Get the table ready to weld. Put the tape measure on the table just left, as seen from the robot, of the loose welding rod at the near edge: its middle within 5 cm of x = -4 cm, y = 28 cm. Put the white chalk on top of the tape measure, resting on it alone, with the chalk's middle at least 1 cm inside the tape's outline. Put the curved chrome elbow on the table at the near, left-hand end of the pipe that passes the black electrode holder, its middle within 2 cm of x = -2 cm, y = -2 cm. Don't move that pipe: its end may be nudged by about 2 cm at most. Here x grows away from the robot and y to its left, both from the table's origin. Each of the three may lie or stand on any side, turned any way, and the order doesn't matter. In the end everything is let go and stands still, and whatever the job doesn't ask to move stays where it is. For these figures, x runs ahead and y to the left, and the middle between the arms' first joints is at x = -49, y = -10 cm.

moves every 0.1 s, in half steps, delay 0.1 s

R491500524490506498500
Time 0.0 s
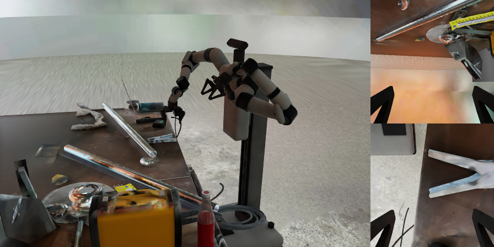C520 R481682742498600499406498465089e513595814 L523611644426563474533500406089e617630637

R479498546481514499500
R472500571479520499500
R478502571478518496500
R473500573477520498500
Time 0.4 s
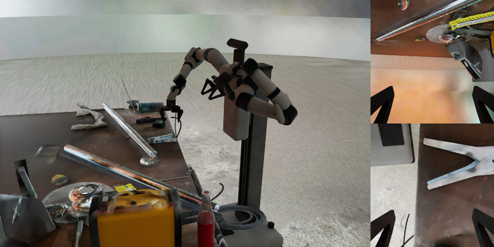C520 R478682750500599485404496472089e521590819 L523611644426563474533500406089e617630637

R470500576479522499500
R472500571477520498500
R468498569477520500500
R468498569478520501500
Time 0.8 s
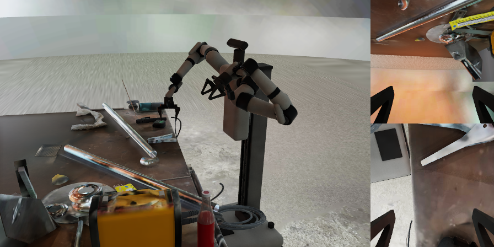C520 R474683763500595469401495486089e529582822 L523611644426563474533500406089e617630637

R471496568477520500500
R473498567477520498500
R473498569477520498500
R473498567477518498500
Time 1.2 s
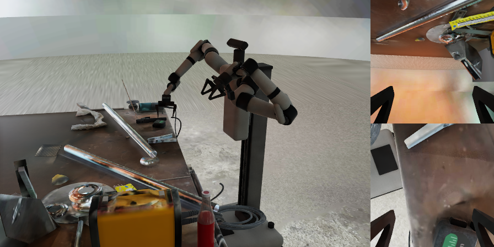C520 R467682777495587452400494501089e532579823 L523611644426563474533500406089e617630637

R474498565477518498500
R476500559477518498500
R481500551482514498500
R486500539485512499500
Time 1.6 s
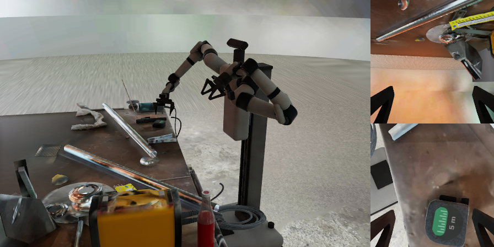C520 R463683789491580441401497512089e531581823 L523611644426563474533500406089e617630637

R490498516489506500500
R489498513491504501500
R488496515489506500500
R489498519492508499500
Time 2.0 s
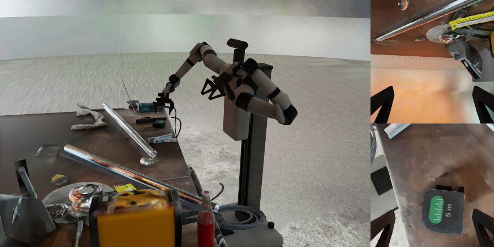C520 R462683794488576436402499517089e530583823 L523611644426563474533500406089e617630637

R489496513494504500500
R488496509493504502500
R486494508493504502500
R488494509495504502500
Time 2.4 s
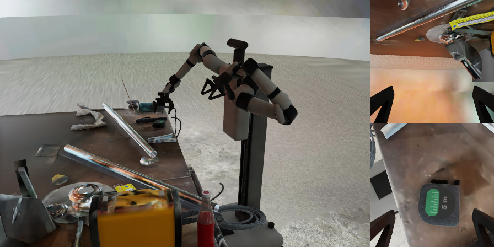C520 R461683797487573433402501520089e529584823 L523611644426563474533500406089e617630637

R488494509495504502500
R488494509495504502500
R490496503
R492494499
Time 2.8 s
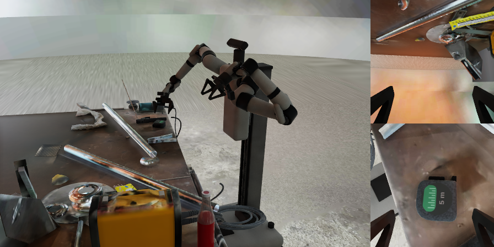C520 R461683799486572432402501522089e529585823 L523611644426563474533500406089e617630637

R491492497
R491492497
R492492497
R492492497
R492494499
R494496498
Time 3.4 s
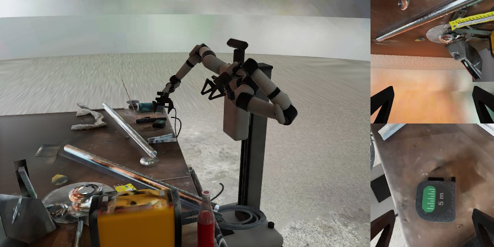C520 R460683798485572432402501522089e528585823 L523611644426563474533500406089e617630637

hold
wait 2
R498522493500504500500
R495546485500510500500
R496558482501510498500
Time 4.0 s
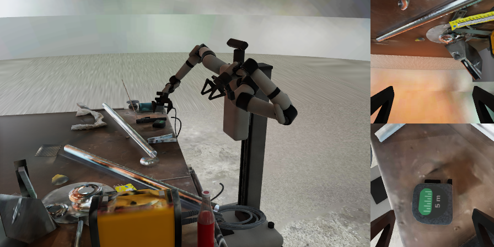C520 R458685796481570431403499525089e527587823 L523611644426563474533500406089e617630637

R502556484501506496500
R503544491501504496500
R503528497
R503524499
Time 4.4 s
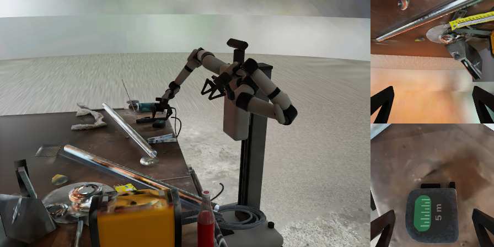C520 R458693793481570431404501528089e525593823 L523611644426563474533500406089e617630637

R500524500
R503526497
R501522496
R498518499
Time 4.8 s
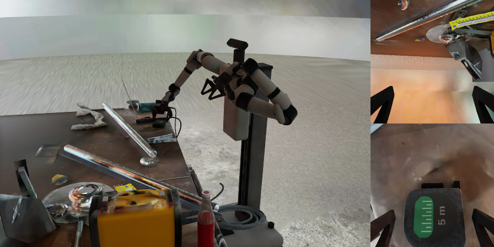C520 R458696792481570431404501528089e524595823 L523611644426563474533500406089e617630637

R499516502
R500516500
R500518500
R500514500
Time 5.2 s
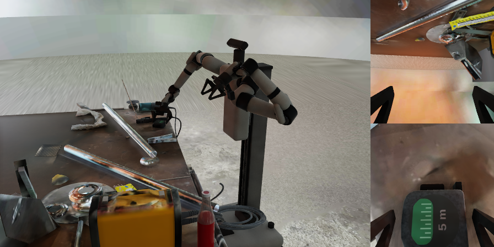C520 R457698791481570431404501528089e523597823 L523611644426563474533500406089e617630637

R501510503
R502506505
R502506505
R502506505
R502506505
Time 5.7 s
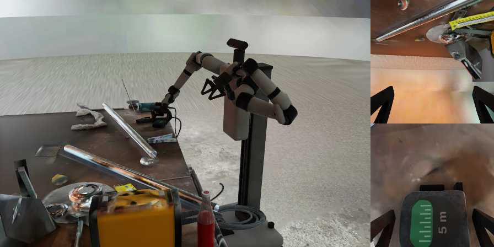C520 R457699791481570431404501528089e523597823 L523611644426563474533500406089e617630637

R501504503
hold
hold
hold
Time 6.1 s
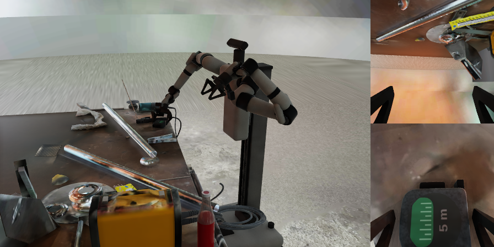C520 R458700791481571432404501528089e523597823 L523611644426563474533500406089e617630637

R500500500502502501491
R500500500500502500491
R503500499500500500482
R501498496499498502482
R501498498500500500482
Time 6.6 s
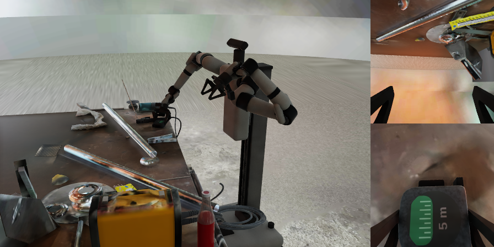C520 R457700792480572433404501529072e523597823 L523611644426563474533500406089e617630637

R500500500500500500482
R499498497497500501491
R501498498500500500491
R502484501500500500491
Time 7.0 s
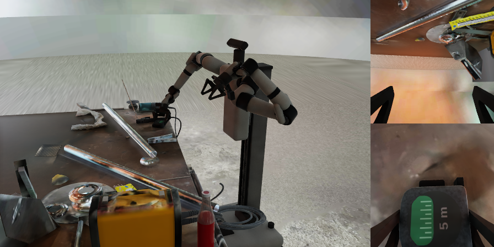C520 R457700792480572433404501529071e523597823 L523611644426563474533500406089e617630637

R499470497
R497450503
R494436506
R492430505
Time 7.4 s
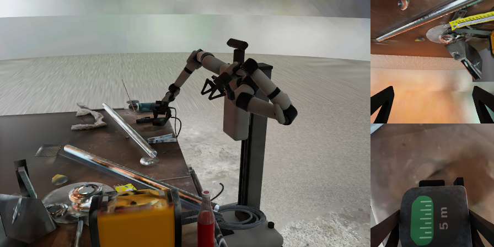C520 R458693790481571432404501528071e525592823 L523611644426563474533500406089e617630637

R494432506
R496456505
R494480504
R499496502
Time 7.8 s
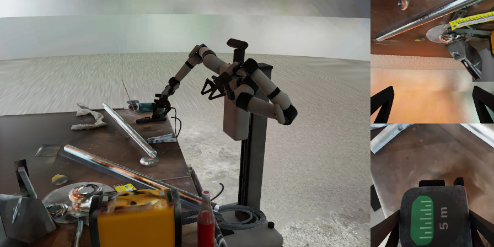C520 R457685791480571433404500528071e528586823 L523611644426563474533500406089e617630637

hold
hold
R497496501
R497496501
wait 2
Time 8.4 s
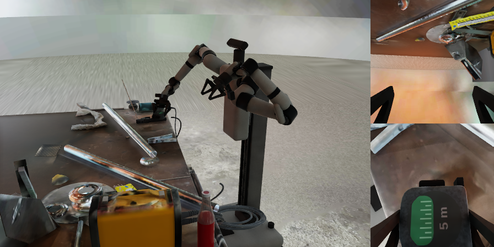C520 R457684791480571432404501528071e528586823 L523611644426563474533500406089e617630637

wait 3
R503500480
R505500457
R509500433499496502490
R510500425
R509500422500496500490
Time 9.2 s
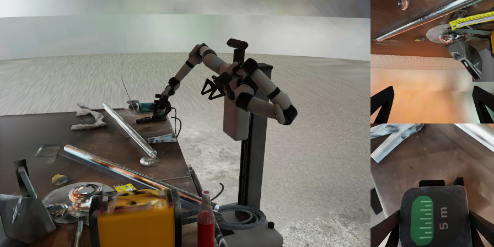C520 R458684783480571433404500529071e529585823 L523611644426563474533500406089e617630637

R511500419
R510500421499494502490
R512502421499494502490
R510500421
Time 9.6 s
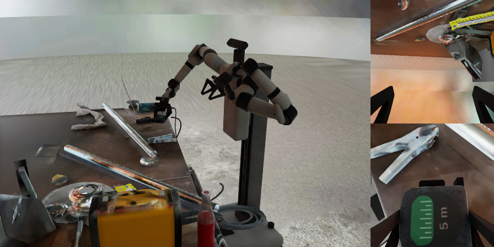C520 R461684767482571433404501527071e528586823 L523611644426563474533500406089e617630637

R511500419499494502490
R511500419499494502490
R511500419
R511498417497494501490
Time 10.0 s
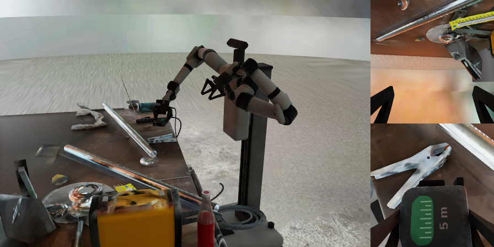C520 R462684754483572433403501526071e525589822 L523611644426563474533500406089e617630637

R513498417497494501490
R511498419
R511496417499494502490
R514496416497494501490
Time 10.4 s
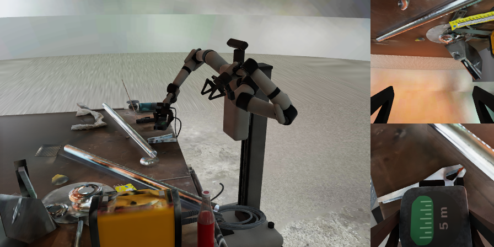C520 R465685740484572432403501524071e521594820 L523611644426563474533500406089e617630637

R514496416
R514496416
R512494415497496501490
R513492413497494503490
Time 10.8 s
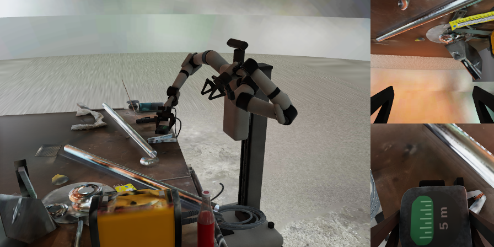C520 R468686726486572432402502522071e515600817 L523611644426563474533500406089e617630637

R511490412497494503490
R514490414
R514490416
R511492417
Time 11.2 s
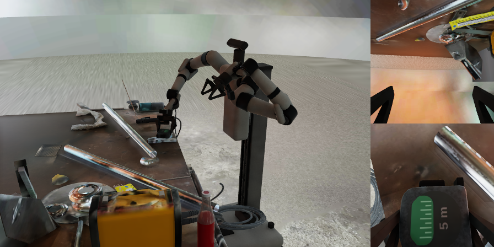C520 R470686711487572432402501520071e509608811 L523611644426563474533500406089e617630637

R511494417495498502490
R512494419
R514498422497498501490
R517498419
